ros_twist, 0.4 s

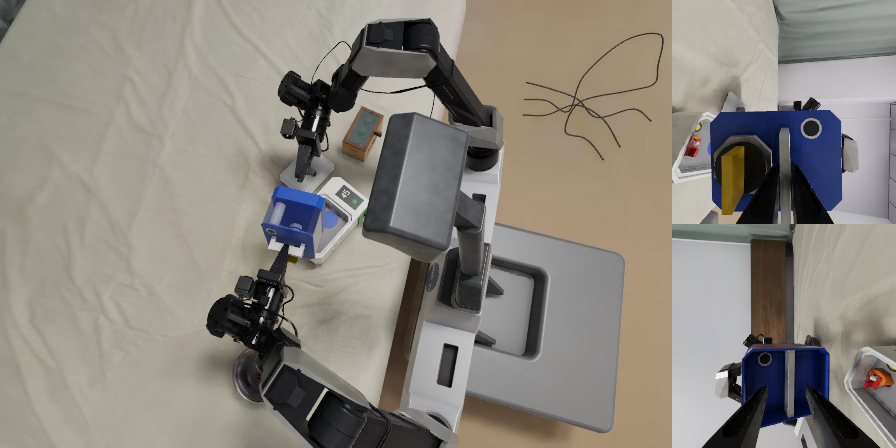R 376 -117 256, 1 99 -15, 0 -15 -99, 35. L 354 57 264, -1 -99 -15, 2 -15 99, 8. Camera 207 206 1051, 7 -28 -96, -97 -26 0

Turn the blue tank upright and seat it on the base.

right_twist: {linear: {x: 0.001, y: 0.030, z: 0.015}, angular: {x: 0.32, y: 0.01, z: -0.01}}
right_gripper: {position: 0.035}
left_twist: {linear: {x: 0.038, y: -0.027, z: 0.004}, angular: {x: -0.26, y: 0.02, z: 0.03}}
left_gripper: {position: 0.000}
